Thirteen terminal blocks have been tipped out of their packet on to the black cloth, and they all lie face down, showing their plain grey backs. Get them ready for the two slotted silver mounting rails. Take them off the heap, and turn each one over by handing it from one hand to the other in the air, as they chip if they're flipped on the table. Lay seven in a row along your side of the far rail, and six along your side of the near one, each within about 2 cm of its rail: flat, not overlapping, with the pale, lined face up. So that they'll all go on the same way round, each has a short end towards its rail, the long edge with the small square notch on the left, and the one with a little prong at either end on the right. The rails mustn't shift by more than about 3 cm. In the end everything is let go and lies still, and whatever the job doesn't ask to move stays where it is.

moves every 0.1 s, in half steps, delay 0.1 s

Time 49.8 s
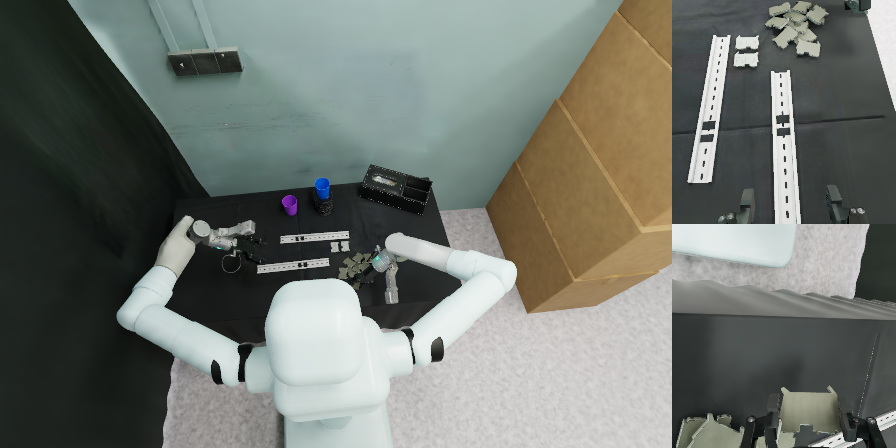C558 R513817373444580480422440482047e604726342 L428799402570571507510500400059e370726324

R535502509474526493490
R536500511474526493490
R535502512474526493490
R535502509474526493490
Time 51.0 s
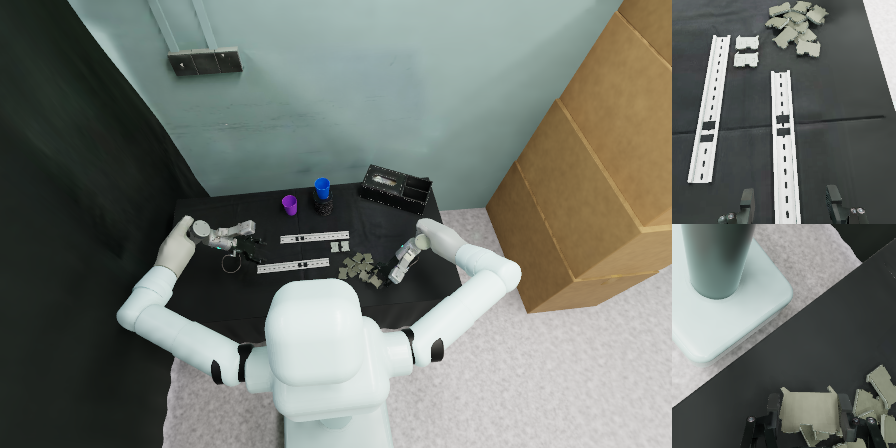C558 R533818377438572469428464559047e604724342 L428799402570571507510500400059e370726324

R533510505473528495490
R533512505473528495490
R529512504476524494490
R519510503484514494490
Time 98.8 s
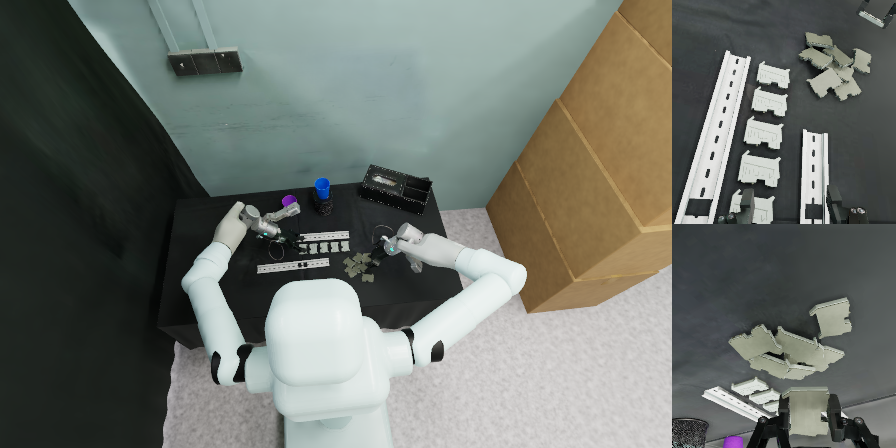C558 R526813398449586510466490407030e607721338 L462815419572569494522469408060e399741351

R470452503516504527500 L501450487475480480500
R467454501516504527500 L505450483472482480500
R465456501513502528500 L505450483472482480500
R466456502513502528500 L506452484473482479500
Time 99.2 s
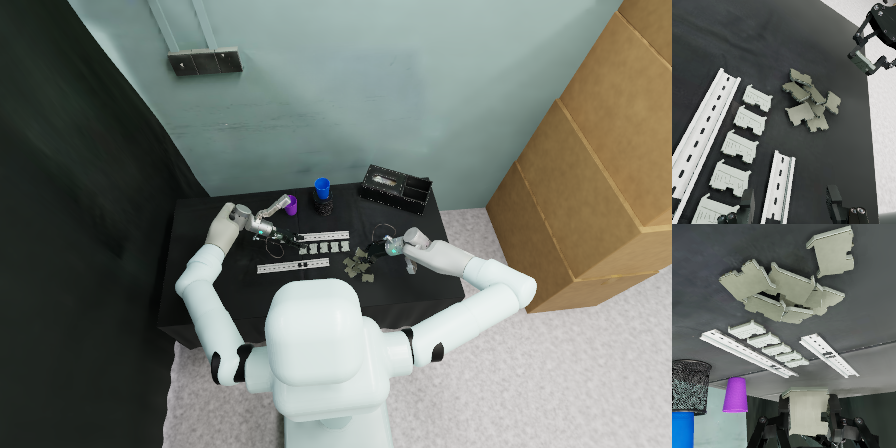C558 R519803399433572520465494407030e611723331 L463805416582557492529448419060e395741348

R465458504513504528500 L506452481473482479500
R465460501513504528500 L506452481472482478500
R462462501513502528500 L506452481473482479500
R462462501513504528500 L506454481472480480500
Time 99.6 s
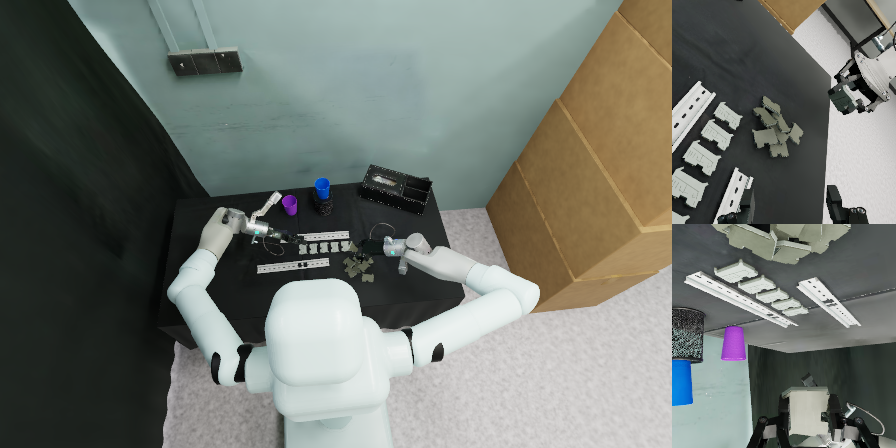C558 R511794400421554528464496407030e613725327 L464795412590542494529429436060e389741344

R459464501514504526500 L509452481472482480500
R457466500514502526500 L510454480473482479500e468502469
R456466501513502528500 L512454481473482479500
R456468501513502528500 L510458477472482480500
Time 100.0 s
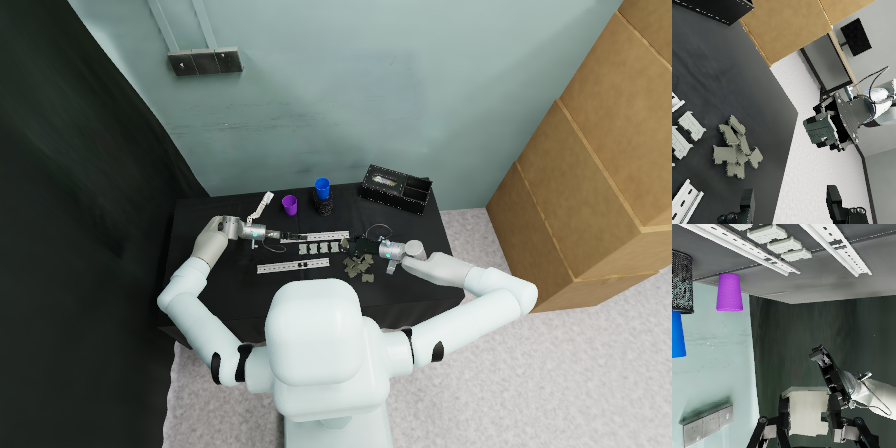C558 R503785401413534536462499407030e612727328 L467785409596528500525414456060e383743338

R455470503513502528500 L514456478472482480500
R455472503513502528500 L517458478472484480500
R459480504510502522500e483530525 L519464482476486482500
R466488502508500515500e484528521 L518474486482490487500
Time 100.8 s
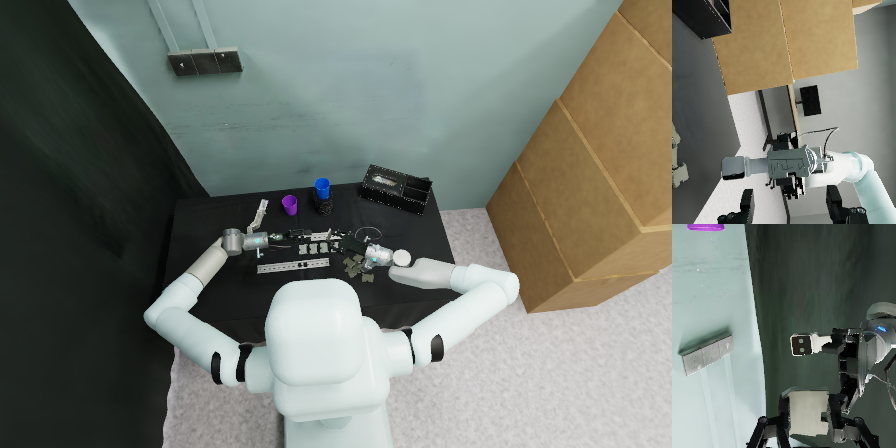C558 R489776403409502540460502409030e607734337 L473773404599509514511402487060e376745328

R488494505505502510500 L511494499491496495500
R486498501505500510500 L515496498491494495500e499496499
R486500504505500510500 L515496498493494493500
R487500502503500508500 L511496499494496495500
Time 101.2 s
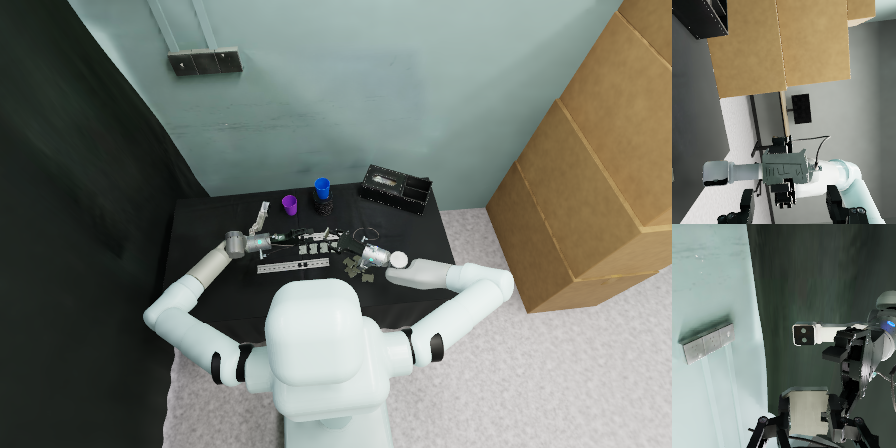C558 R487774404409495541458502409030e605736339 L475772404598506517508401493060e376745327

R492502501 L507496498
hold
hold
hold
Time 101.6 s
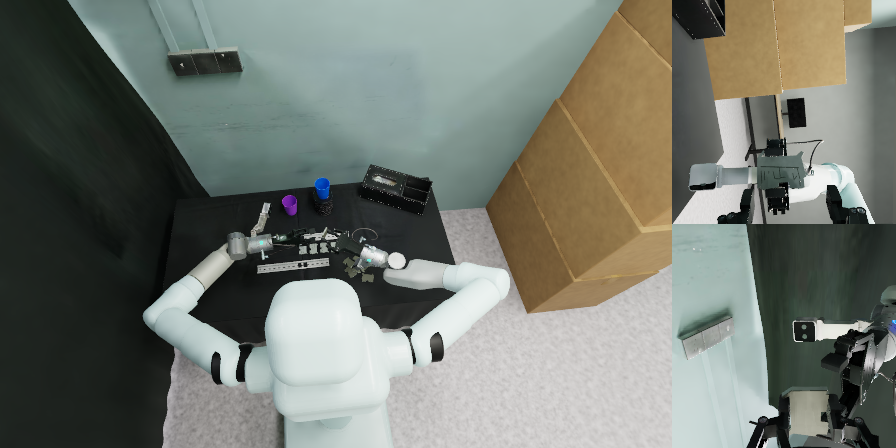C558 R486774405409492541458502409030e604738341 L476772404598505518506400495060e376745327

hold
L509504505501502501500
L518508510503504503500
L526506513
L526502513501504501500
L523504510
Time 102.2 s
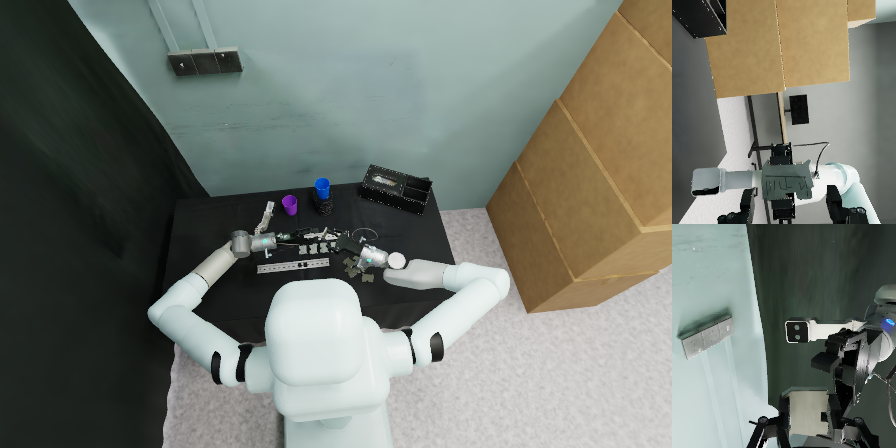C558 R486774405409492541458502409030e604738341 L480773406599506516507400494060e378746330

L517502507
L514502505
L513500503
L514500505e510516504
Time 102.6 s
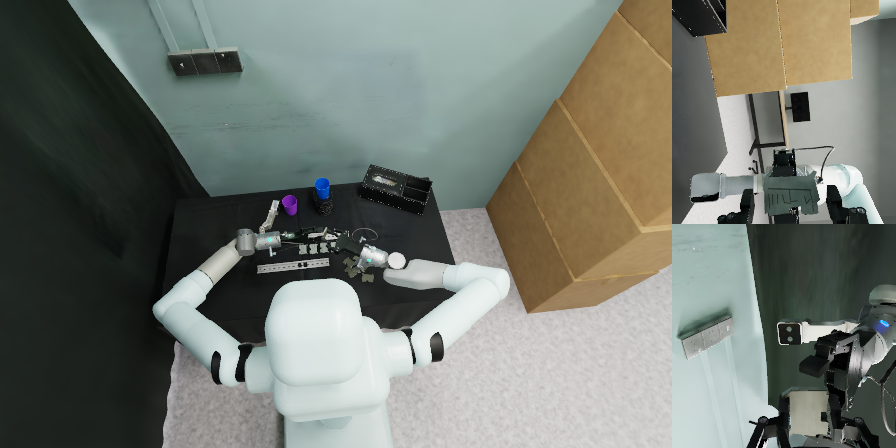C558 R486774405409492541458502409030e604738341 L483774407599506515508401493060e380747332

L514498505e510516504
L513498503
L509498502
L506498502
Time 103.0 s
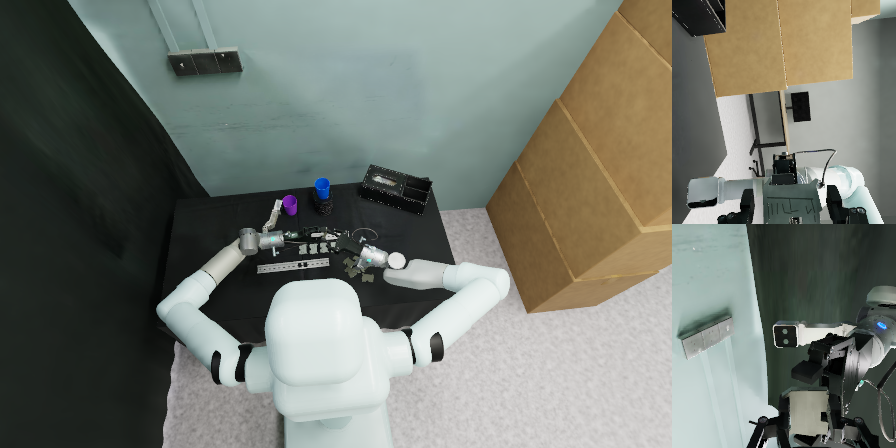C558 R486774405409492541458502409030e604738341 L486774407599507515508401493060e382749333

L501498501500502500478
L501498501500502500478
L500498503501500501484
L500500503501500501491
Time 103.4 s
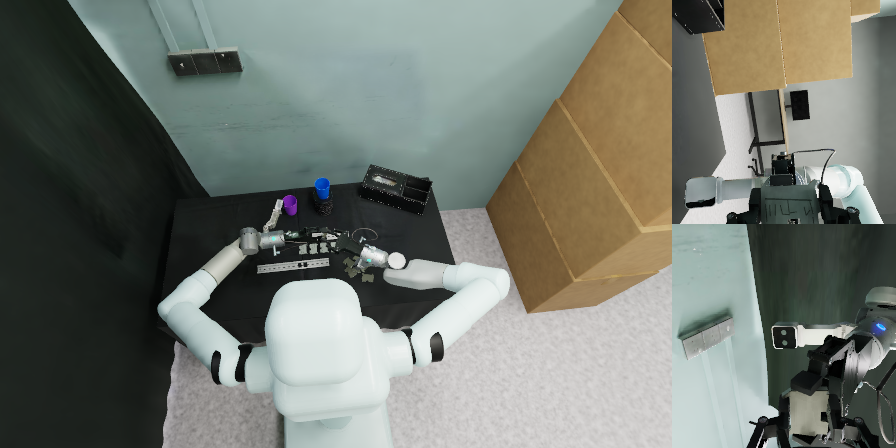C558 R486775405409492541458502409030e604738341 L486774407599506514507401493047e382749333

L499500501500500500491
L499500501500500500491
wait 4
R499498499500500500518
R499498499500500500518
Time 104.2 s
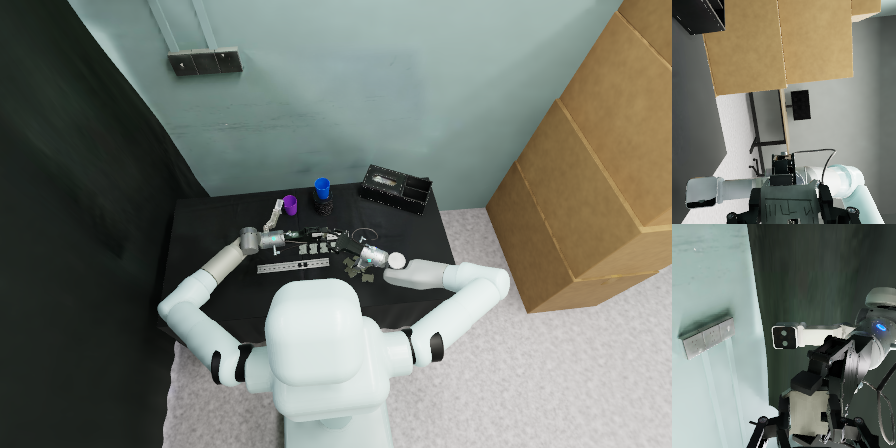C558 R486775405409492542458502409032e604738341 L486774407599507514508401493047e382749333

R500500500500500500513
R503502503
R503502503
hold
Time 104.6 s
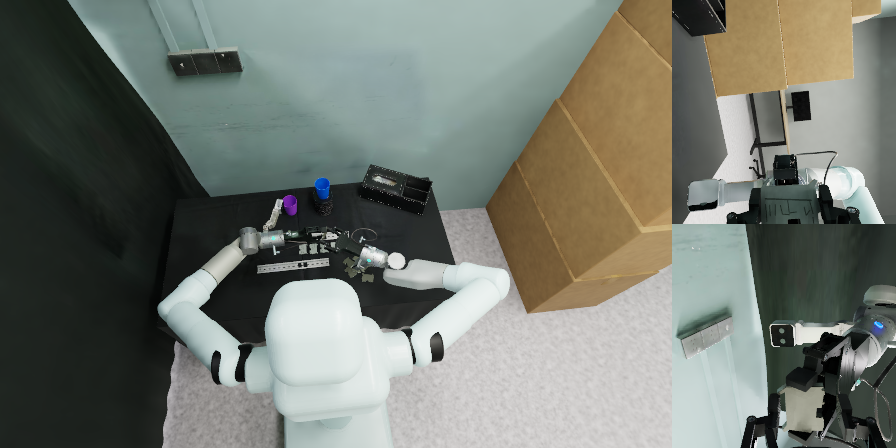C558 R486774404409492541459502409046e604737340 L486774407599507514508401493047e382749333

hold
R515506495496500489500 L486502504509506505490
R529512488494498479500 L472506510516510512490
R543518482493496472500 L456516523522512514490
R548526481492494466500 L449526524526516515490
R551532481492494466500 L448536526527516518490
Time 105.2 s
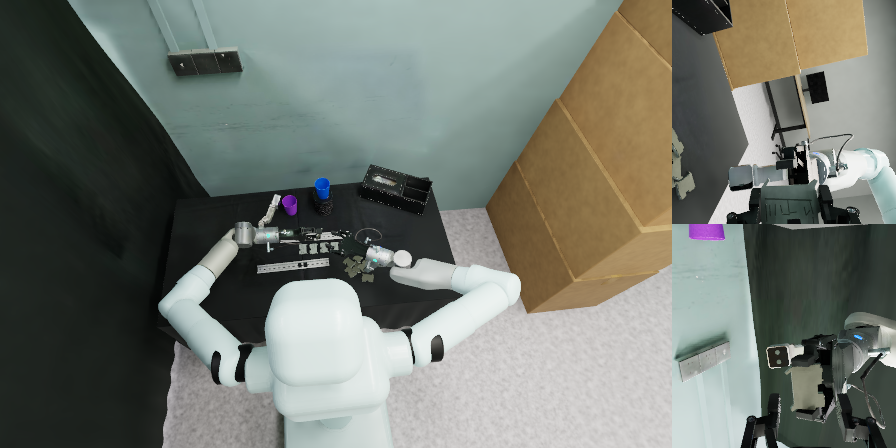C558 R492779402408509539461504408046e608733335 L479777409599514507515403479047e384747336

R550532483492496466500 L452538524527516518490
R547538483491496465500 L455542524527516518490
R544536483491496468500 L456546523527516518490
R543538485491494468500 L456548520527518521490
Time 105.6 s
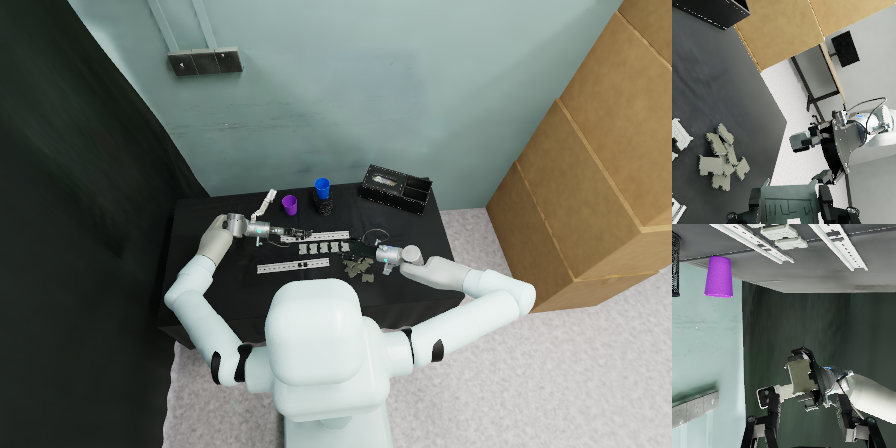C558 R502787398413535534466507406046e613728327 L470786413596526499523412458047e388744342

R541540483489494467500 L457550518527518521490
R540540485492496466500 L459550520527516518490
R539542483492494466500 L460552518527516518490
R539544483489494467500 L461554517527518521490
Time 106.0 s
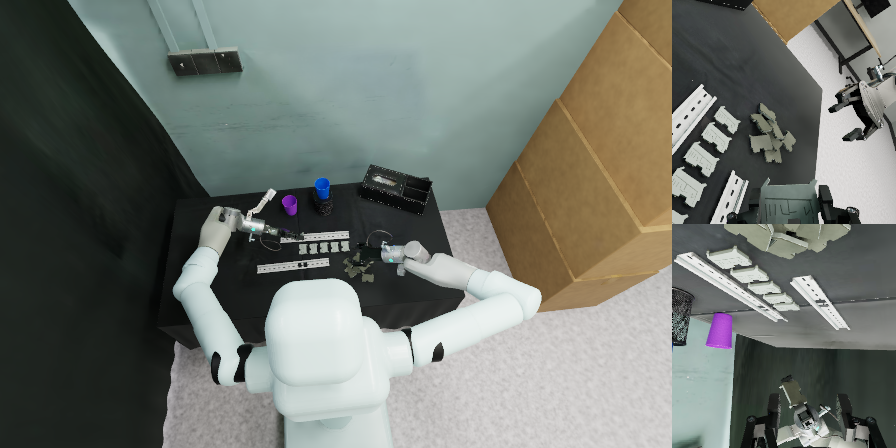C558 R511796395423558528472508404046e614726325 L461796416591540493528427438047e394741348

R537544485489494467500 L461554514527520521490
R534544485491494465500 L463552512525520523490
R530542487491494465500 L464552511524520521490
R525538487489494467500 L469544510525522520490
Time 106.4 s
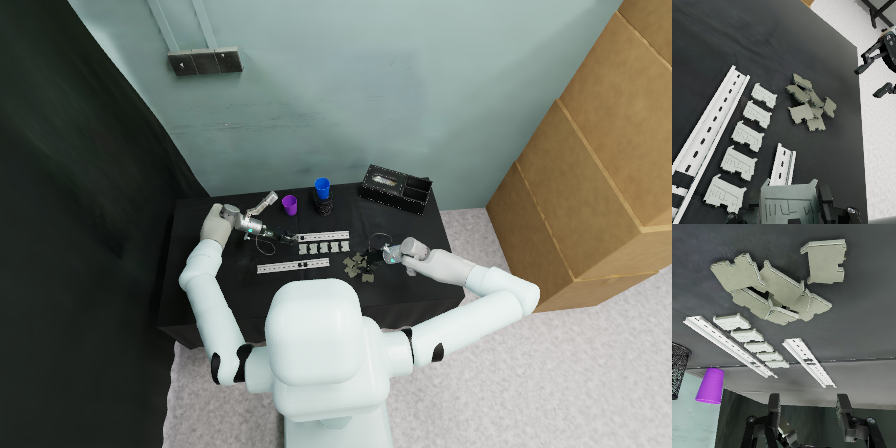C558 R519806392440577520477507403046e613724328 L454806419584554493529446421047e399736352

R522536490489494467500 L474542509525522520490
R519532490491494465500 L479538508525520520490
R516530490491492465500 L483536507525518520490
R512528492489492467500 L488530505527518518490
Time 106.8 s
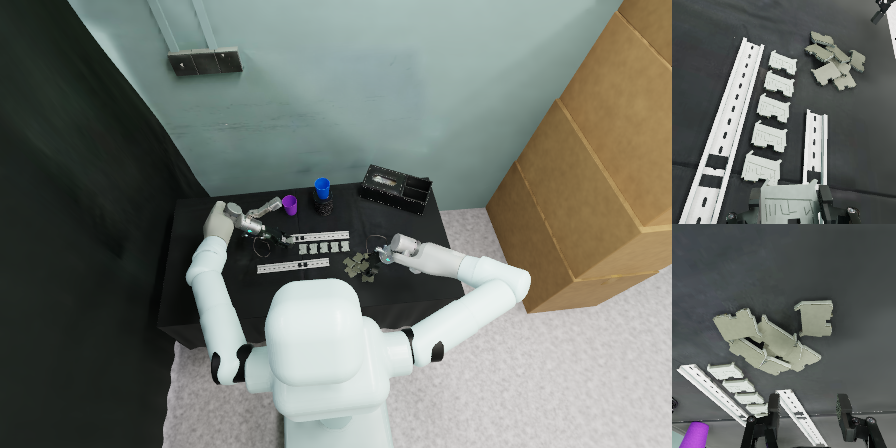C558 R524813389460591512482505402046e608722336 L449814421574567494523466409047e403735354

R510526495492494469500 L489524504525518517490
R505516497496496480500 L494514500515512510490
R504514496495496482500 L497512500513510509490
R507514498493496478500 L496514502516510512490
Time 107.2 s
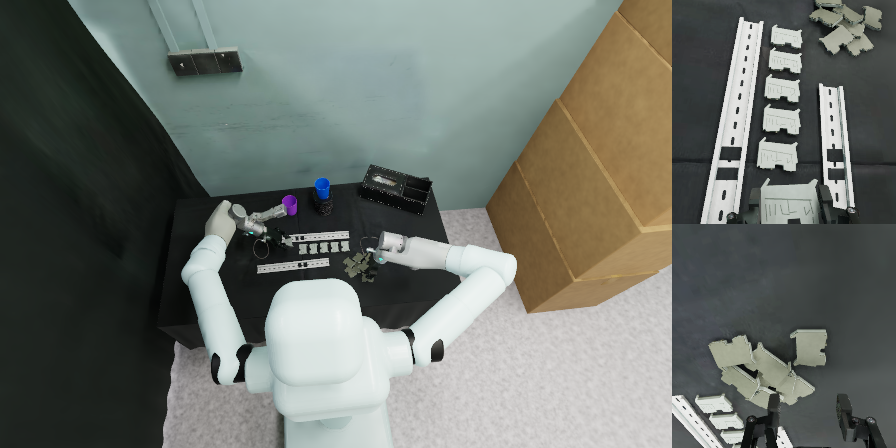C558 R527817389477597506486503401046e602720345 L447819422566575497516483403047e401732354

R503514497493494478500 L496514499516512512490
R501510499496496486500 L497506497510508506490
R501512499496498489500e465474528 L500508497509506508490
R504514498495498485500e455470533 L500514500512508511490
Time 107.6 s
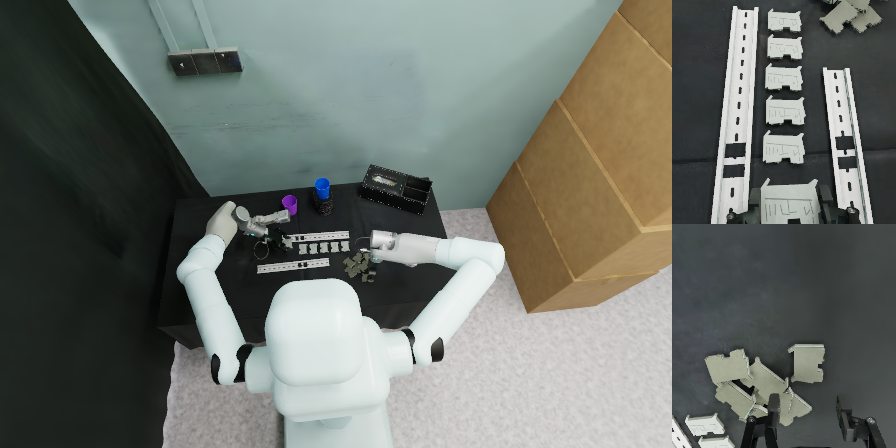C558 R527820388489599502488501401046e595718351 L446821423561580501510494401047e400729354

R506510502497496482500 L501512499512508508490
R501506499498498490500 L500506497506504502490
R498504496
R501502496
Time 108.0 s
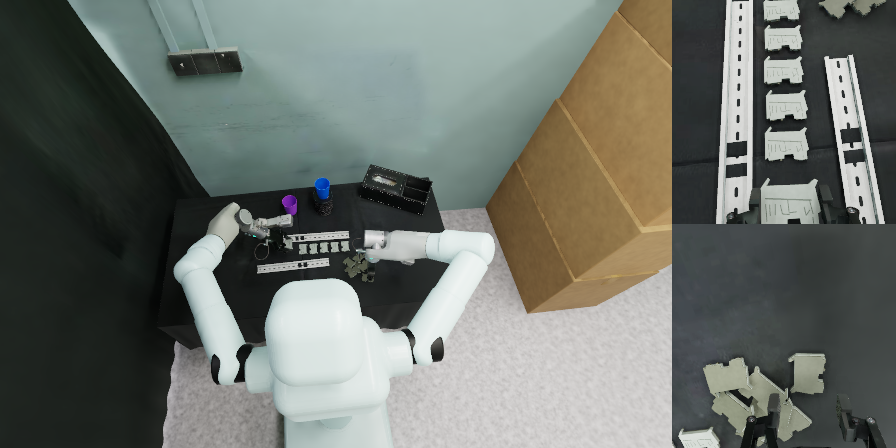C558 R528821389498600501490500401046e589715356 L447823423557582504507500400047e399728353

R501502496
R501504496
R501502496
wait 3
R499506499
R499512499499498499500
R500526500 L507512501
R501538501 L511524502
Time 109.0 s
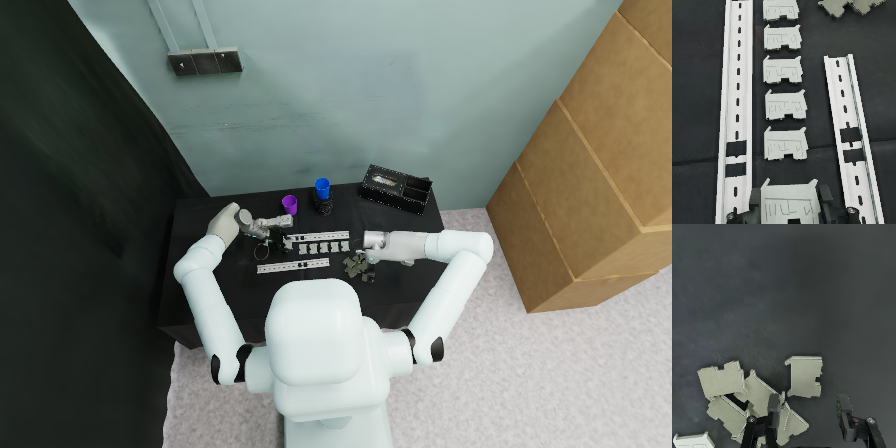C558 R528823388498600499490499400046e588716356 L446823423557582504507500400047e399728353

R503544500500500497500 L516538500
R501544499e480516514 L516542503
R499536499e484512512 L511538502
R500528500 L506530500
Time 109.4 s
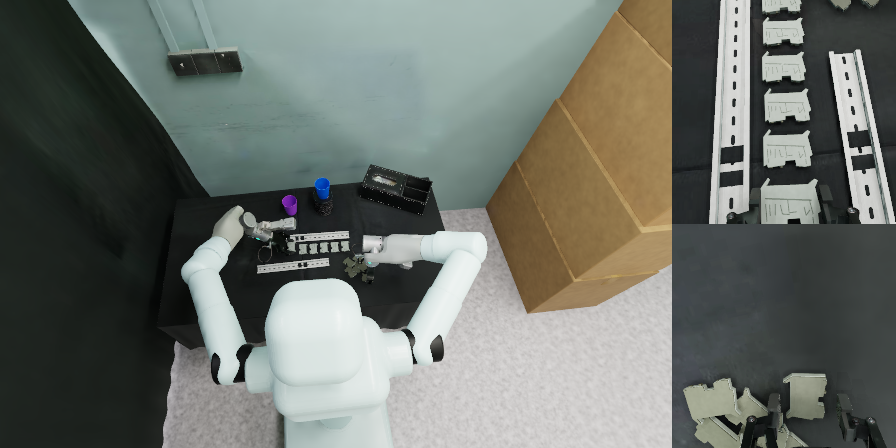C558 R528830388499600499490499400046e586719358 L449829423557582504506500400047e402732354

R500520500 L500520500
R500516500 L501516501
R501510501 L501510501
R500506503 L503506500
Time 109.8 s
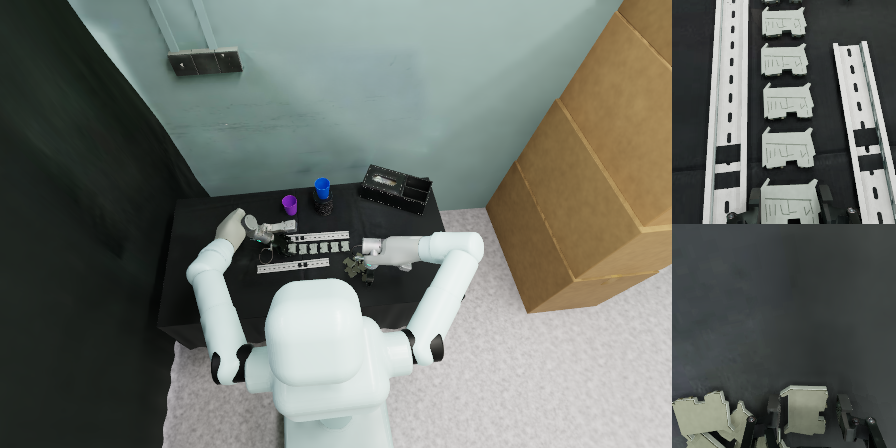C558 R528834387499600499490499400046e585721359 L449833423557582504507500400047e404735355

R500502503500500500477 L501502501500500500514
R500502503500500500477 L503502500500500500507
R501502501500500500484 L503502500500500500505e496510496
R501502501500500500488 Le496510496
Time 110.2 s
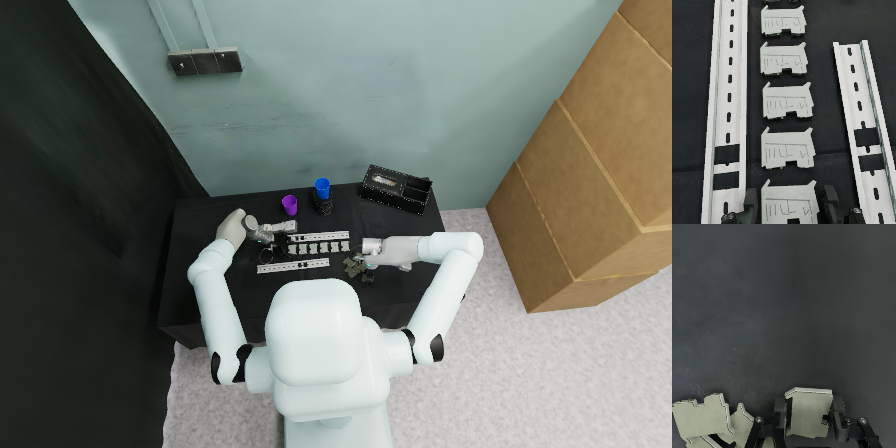C558 R528835388499600499490499400035e585721359 L449834423557582504506500400054e404736355

R500500500500500500488
R500500500500500500488
R499484501 L499484499
R499470501 L500468500
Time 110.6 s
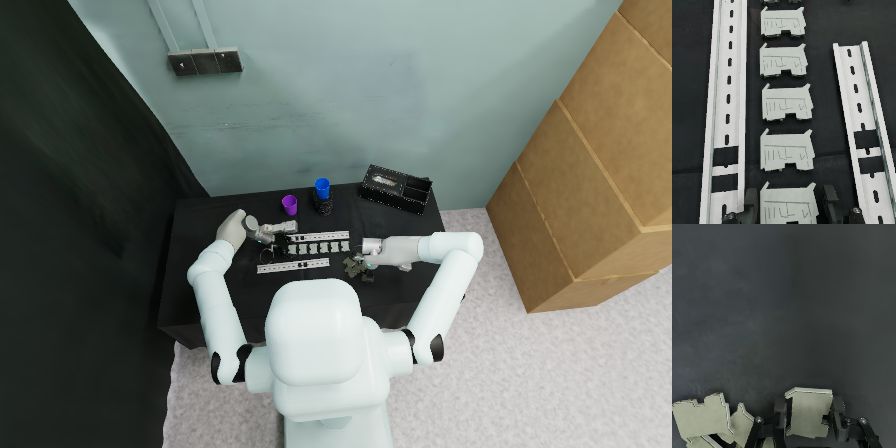C558 R528835387499600498490498400035e585721359 L449834422557582503507500400054e404737354

R492452506504502511490 L503450500493494493500
R485442508507504522490 L507446495485490490500
R481440510509506529490 L507446493479484484506
R479440511511506533490 L511446491475482480506
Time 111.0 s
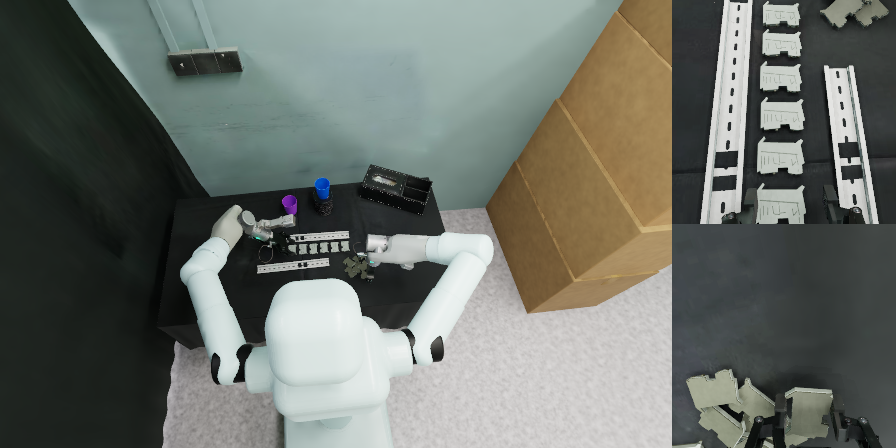C558 R526826388490599501489500401035e591718354 L450825421562579500511491401055e401733354

R478442513512506537490 L509448490472482480505
R475442513512506537490 L508450491473480482500
R474444514512506535490 L509452490473480482500
R471444515512508535490 L510450485473482479500
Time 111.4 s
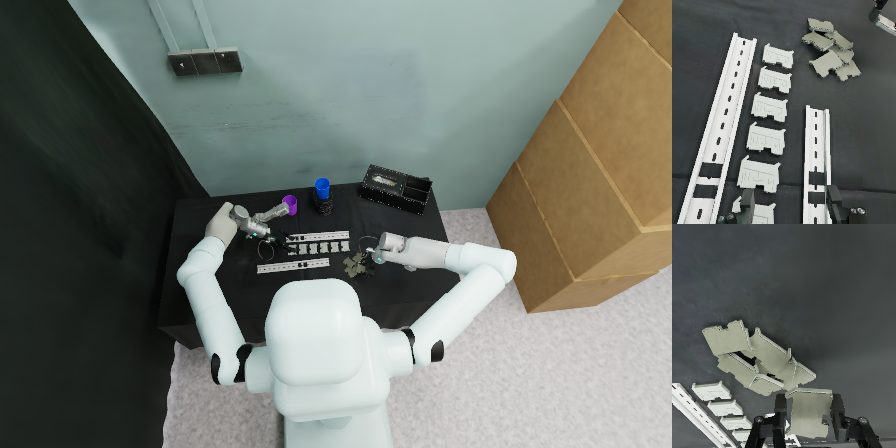C558 R521816390466593509485504401035e602718344 L453815418572569494522469407060e399732353

R471446515511508536490 L513448485473482479500
R470448513511506536490 L512452484472482480500
R470450513511506536490 L515452484472482480500
R468450512511506536490 L516450485472482480500
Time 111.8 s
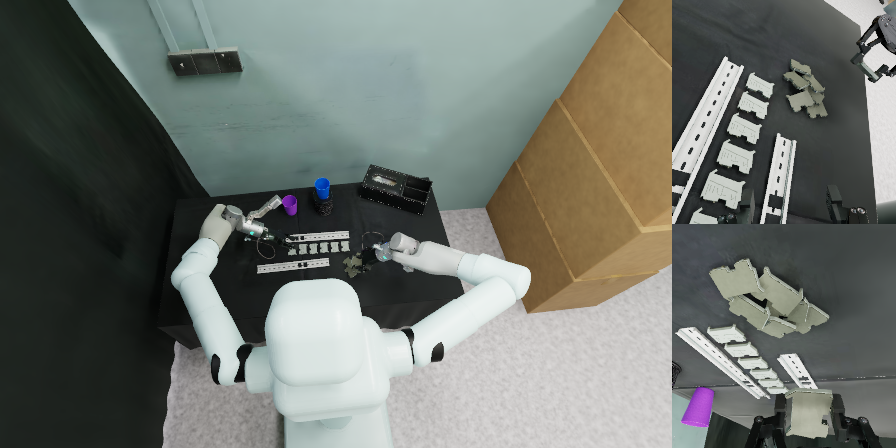C558 R515806393444581518479507402035e609720335 L455805415582556492528448419060e395732351

R468454512509506535490 L516450482473482479500
R468454512508506536490 L516450482475482480500
R467456513509506535490 L516452482473482482500
R468458515509508535490 L519450482472482480500
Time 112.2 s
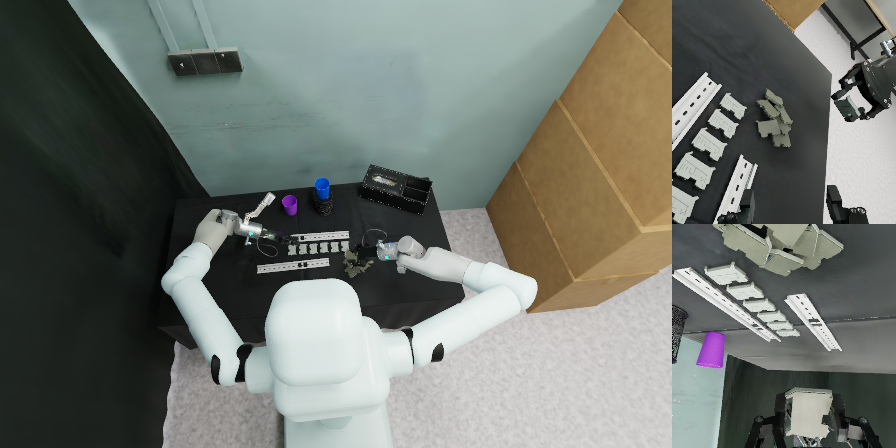C558 R508796395426562525474508404035e612723330 L459796412590542494529429436060e390731347

R466458515509506535490 L520450483473482479500
R466460515509506535490 L520452480473482479500
R464462516509506535490 L521456479472482480500
R461464514509506535490 L524456479472484480500e466516462
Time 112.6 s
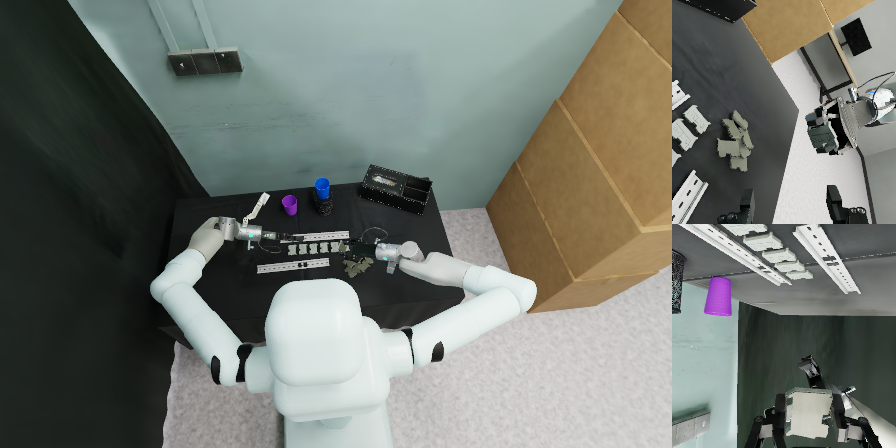C558 R501787398414539533468508406035e612726330 L463786409596528500525414456060e383731341

R461466514509506535490 L526456480475484480500e469520462
R458466514509504535490 L527456481473482479500
R457470515508504534490 L533462481473484479500
R456472517508504534490e473540537 L537464482475484480500
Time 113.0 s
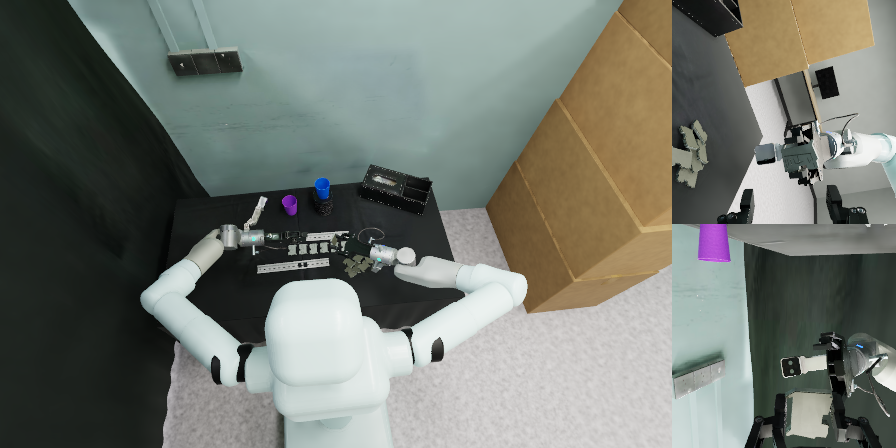C558 R493779402409514538462506408036e609730334 L469777406599514510516404478060e378733335

R467484511506504524490e477536525 L529478488482490487500
R479496506502502515490 L518488492490496494500
R485496505502502513490 L515494498493496493500
R486492509504502511490 L515494498494496495500e496520489
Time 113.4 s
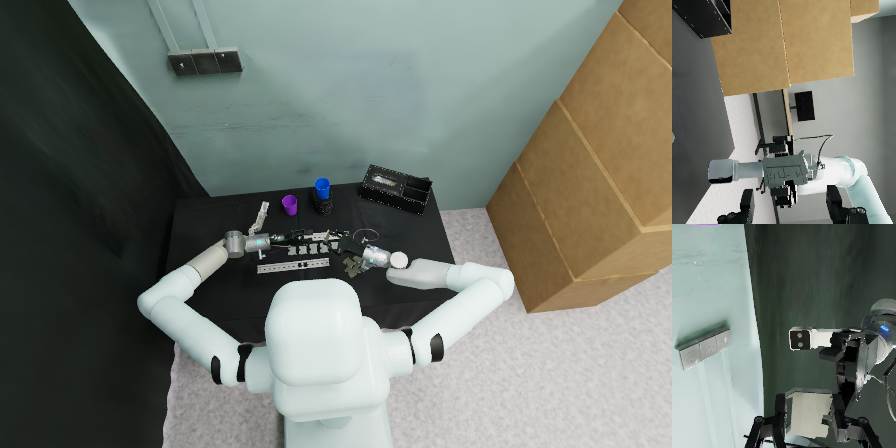C558 R487776404409498541459503409036e605735340 L474774405598507516509401492060e376734332

R488494505503502508490 L513496498496496496500e496522489
R493496505 L507492498
R496496502 L501496499
R500494503 L499496499
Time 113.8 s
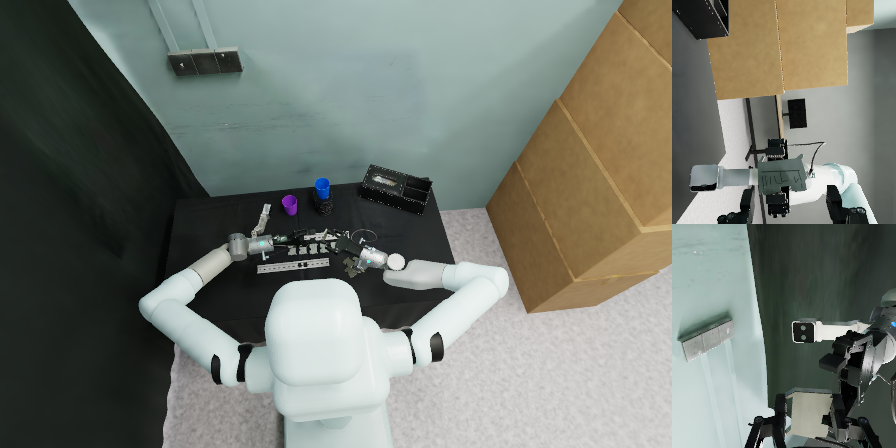C558 R485776404409493542458502409036e603737342 L476774404598505518506400495060e376736331

R499494501 L499496499
R499494501 L499496499
R499494501 L500496500
R499496501
hold
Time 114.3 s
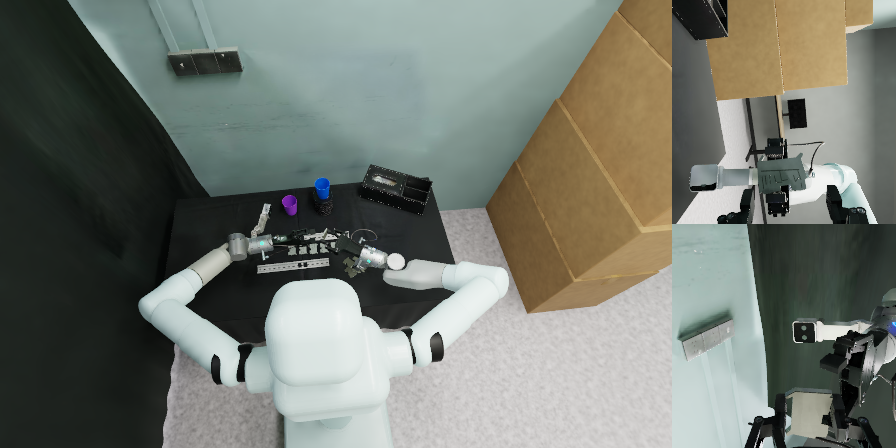C558 R485776405409493542458503409036e603737342 L476773404598505518506400495060e376736331

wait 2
L509502502497502503500
L516506506493502507500
L526504510493502507500
L526504510496502507500
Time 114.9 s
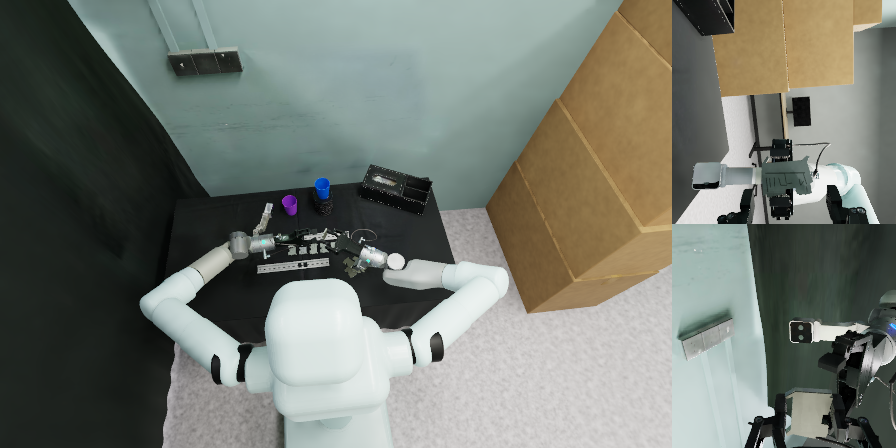C558 R485776405409493542458503409036e603737342 L478774405598509517509400498060e377736332

L525504508498502506500e510516509
L516502506e509522502
L513500503
L514504502
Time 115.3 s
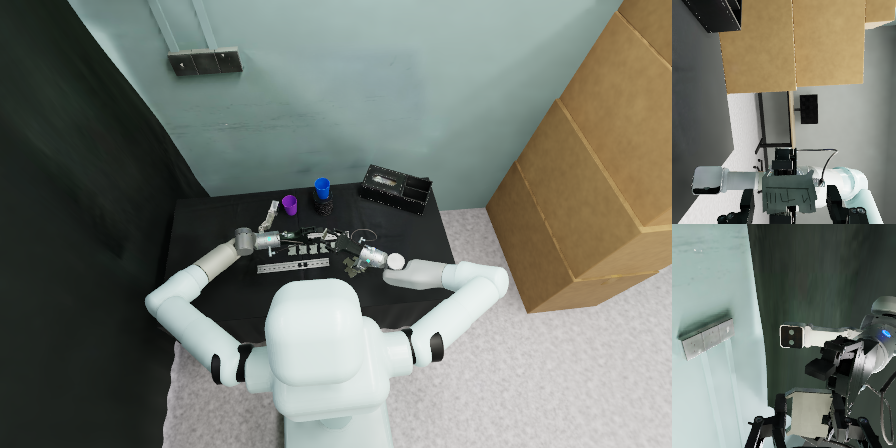C558 R485776405409493542458503409036e603737342 L482775406598512516512401499060e379738334

L516502503
L514502505
L513502503e507522498
L509502502e504524496
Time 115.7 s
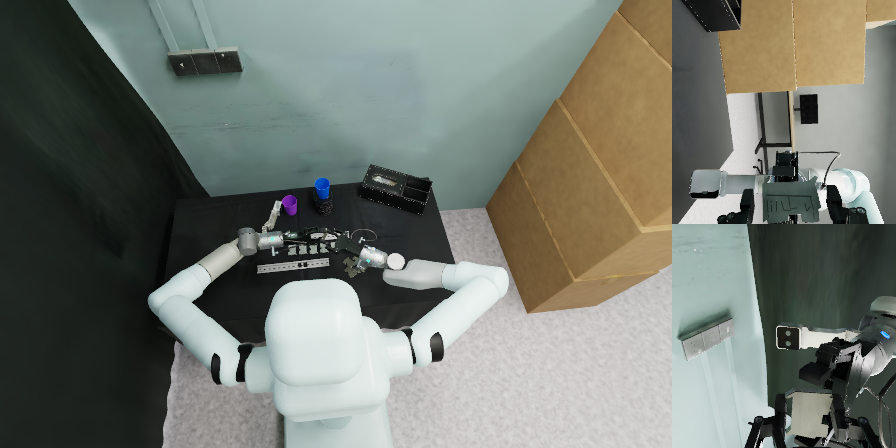C558 R485776405409493542458503409036e603737342 L485775406598512516513401499060e380739335

L504500501
L503500500500500500477
L501500501500500500477
L501500501500500500484
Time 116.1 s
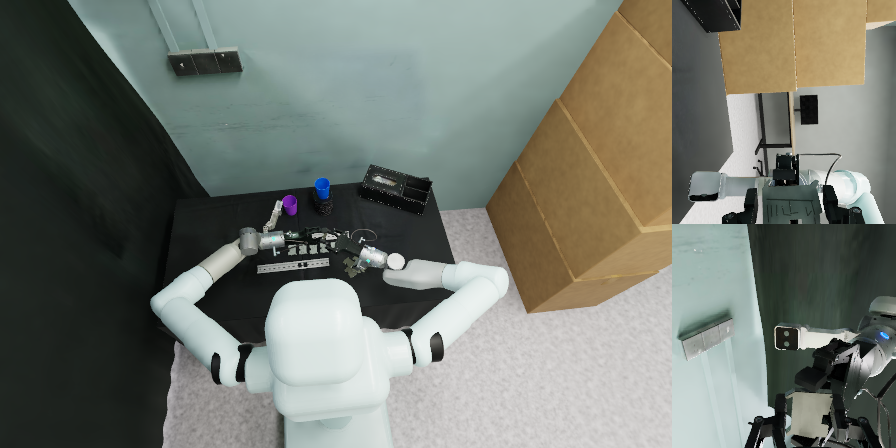C558 R485776405409493542458503409036e603737342 L486775407598512516512401499054e380742334

L501502501500500500491
L501502501500500500491
L500500500500500500491
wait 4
R500500500500498500514
R500500500500498500512
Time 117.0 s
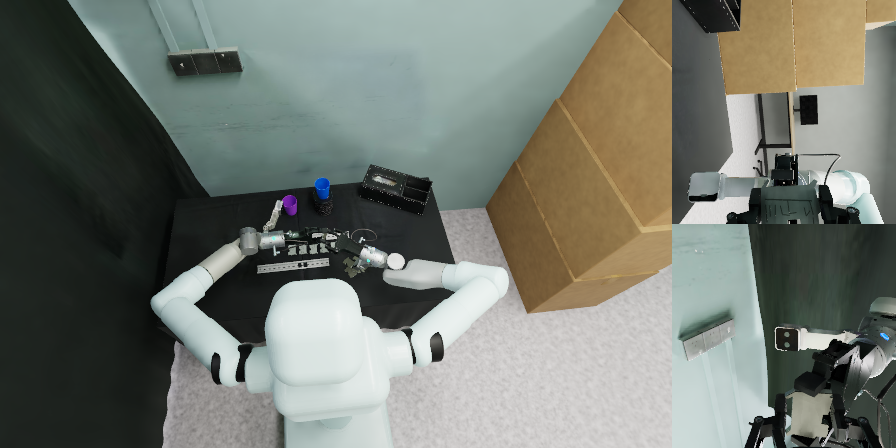C558 R485776405409493542458502409036e603737342 L486775407598512516512401499047e380742335

R500500500500500500509
hold
hold
hold
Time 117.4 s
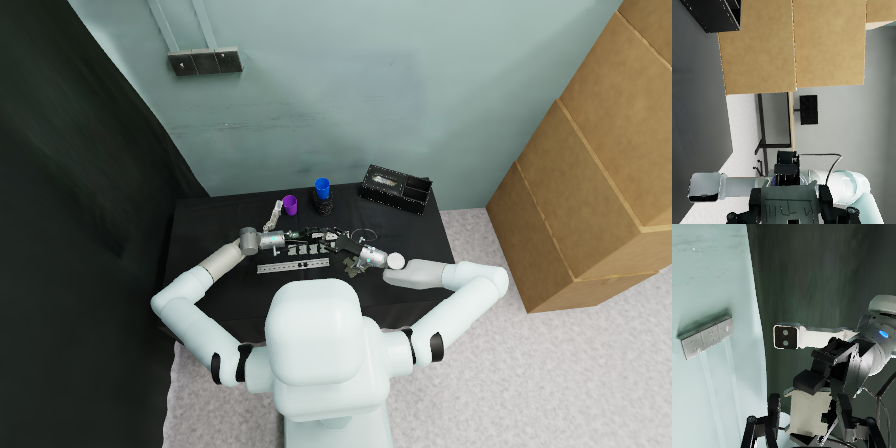C558 R485775405409492541458502409046e603737341 L486775407598512516512401499047e380742335

hold
R511506496491506495500 L486504507509502505490
R522510493482510490500 L471506512519504509490
R525512493477514487500 L457510521528504511490
R525514496474518485500 L450516523531504514490
R521516494472518486500 L449522522531504514490
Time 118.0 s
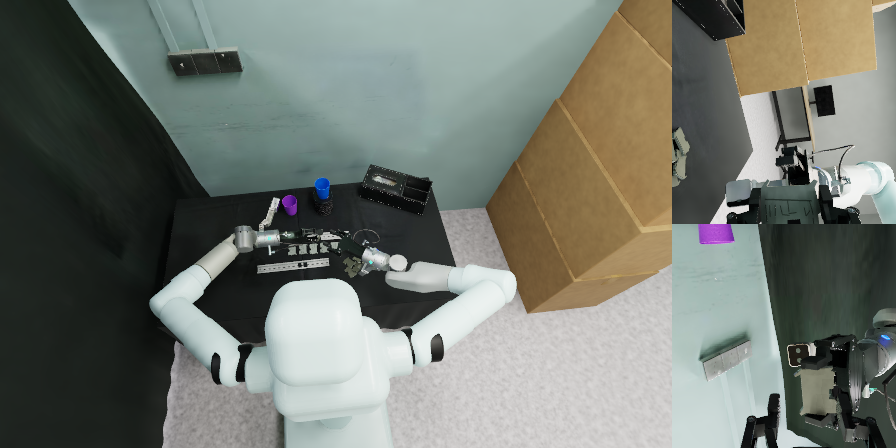C558 R489779404413506549451494413046e607734337 L480778408598517514519403484047e380742334

R517516496472518486500 L449522522532506512490e498506496
R515520498474518485500 L452526521531506514490e501508499
R515518498474516485500 L453530523531506514490
R513516501474516485500 L456532517531508514490
